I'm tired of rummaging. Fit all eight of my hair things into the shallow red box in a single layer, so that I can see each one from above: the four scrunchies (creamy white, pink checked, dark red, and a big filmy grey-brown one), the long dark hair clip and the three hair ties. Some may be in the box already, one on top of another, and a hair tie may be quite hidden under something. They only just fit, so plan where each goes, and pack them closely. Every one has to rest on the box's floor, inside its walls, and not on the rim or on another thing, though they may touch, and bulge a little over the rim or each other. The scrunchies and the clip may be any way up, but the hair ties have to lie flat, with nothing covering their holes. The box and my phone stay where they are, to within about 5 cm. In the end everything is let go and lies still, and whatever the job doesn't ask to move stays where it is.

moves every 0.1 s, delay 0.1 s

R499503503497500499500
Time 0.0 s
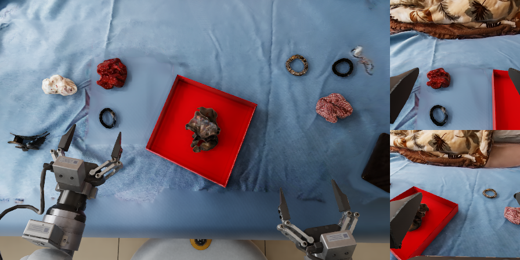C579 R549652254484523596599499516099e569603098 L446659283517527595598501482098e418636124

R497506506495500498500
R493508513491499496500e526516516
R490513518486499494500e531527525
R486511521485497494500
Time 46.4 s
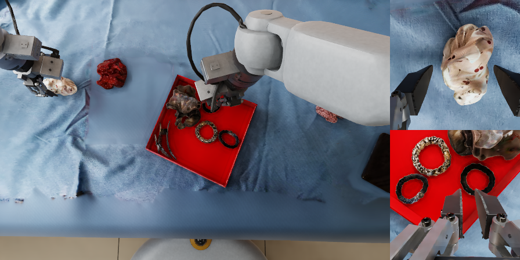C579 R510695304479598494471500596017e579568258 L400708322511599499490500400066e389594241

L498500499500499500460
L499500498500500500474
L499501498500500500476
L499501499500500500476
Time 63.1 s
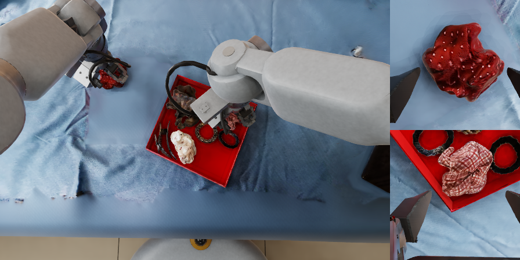C579 R521693300508599506439500579081e582572257 L435712332493600505419492558096e433574263

L499507502500500500464
L500502501500500500464
L500500501500500501472
L500501500500500501471
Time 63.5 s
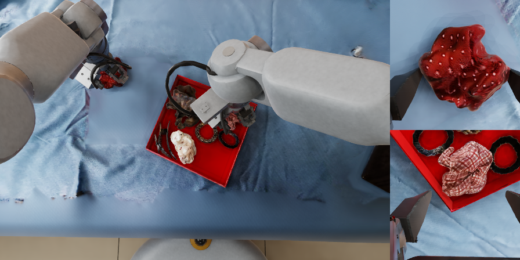C579 R521693300508599506439500579081e582572257 L435715332493600505419492558090e434578263

L500500500500500500471
L499491500
L499482500
L499477501
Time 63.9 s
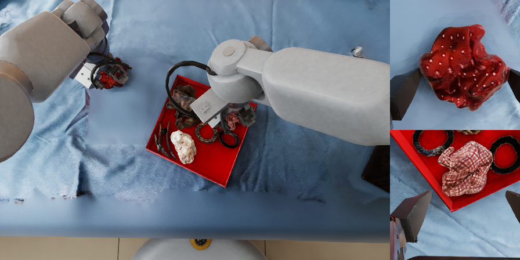C579 R521693300508599506439500579081e582572257 L435713332493600505419492558090e434576263

L499479499
L500489498
L500496499
hold
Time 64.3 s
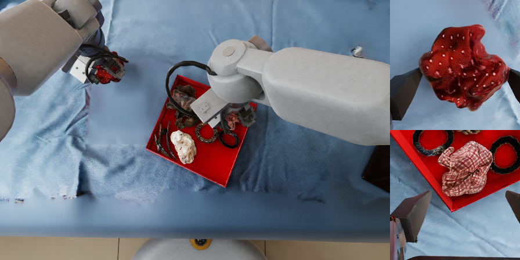C579 R521693300508599506439500579081e582572257 L435706333493600505419492558090e432570263

hold
hold
R507499499 L506498494500497500490
R515497498500500501500 L512496490500494500490
R527496497 L521494482499492500490
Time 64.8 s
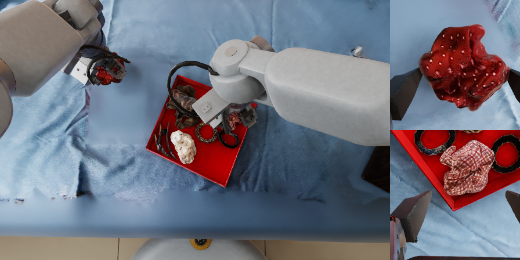C579 R522693299508600506439500579081e584571256 L436706331493600505417491555090e432568263

R534495496500500502500 L526493477499490500490
R533495495 L527493476499490499490
R533495495 L527493476499490499490
R533495494500499502500 L527493475499489499490
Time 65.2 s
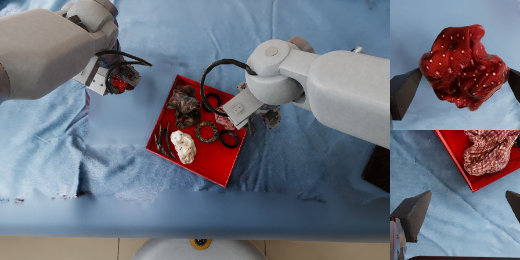C579 R535691298506600506440499580081e595568251 L446703323493600504409492542090e432561263

R536495495e533499479 L529492475499489499490
R522497497e520502486 L519496484499495500490
R518497495 L519495485500495500490e493496498
R526496493499499502500 L522493482500490500490e490495497
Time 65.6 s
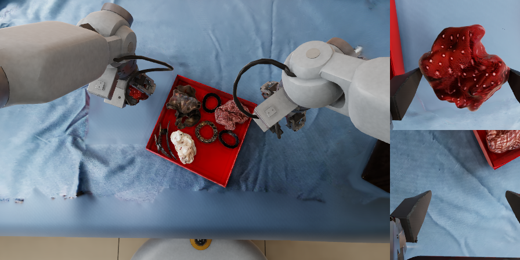C579 R547689297504600507440497580081e604567245 L454701316493600502405493531090e433556262

R537495495 L531492476500489499490
R523497498 L519495485500494500490
R519497497500499501500 L518495484499494500490e492501499
R526496496500499502500 L522493482500490500490e488503498
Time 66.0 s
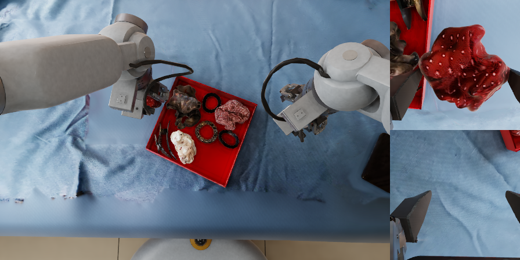C579 R557687294502600506439497579081e613565237 L463698308492600501402492516090e432554261

R536496496e524501474 L531492476500489499490
R520498497e515503484 L520496483499494499490
R509499497 L518495485500495500490e491506499
R508499497500499501500 L522493482500490500490e488509499
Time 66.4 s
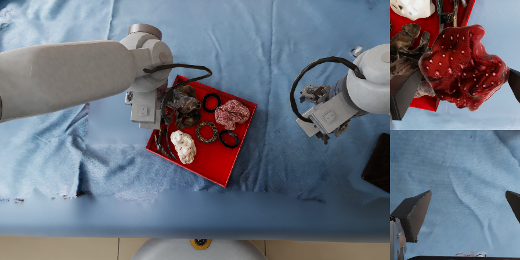C579 R567685293501600506439496579081e619565230 L471695301492600501400492503090e430554261

R513499497 L532492474499489499490
R508499499 L519495484499494500490
R502500499 L518495485500494500490e494509500
L521493483500490500490e492513500
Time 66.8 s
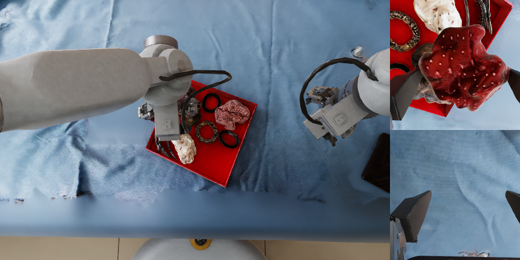C579 R570685292500600506439495579081e621565227 L480692294492600499401492490090e428555261

L531492474499489499490
L519495484500494500490
L518495484500494500490e498512501
L522493482500490500490e497516501
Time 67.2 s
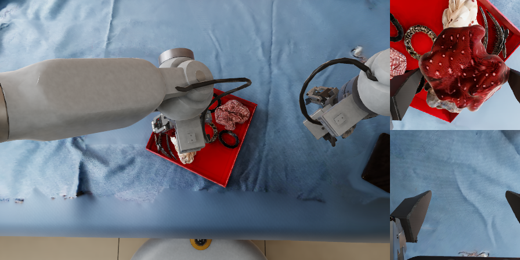C579 R570685292500600506439495579081e621565227 L488690287492600499403492477090e428558262

L531492475499489499490
L519495484499494500490
L518495485500494500490
L522494482500490501490e503517502
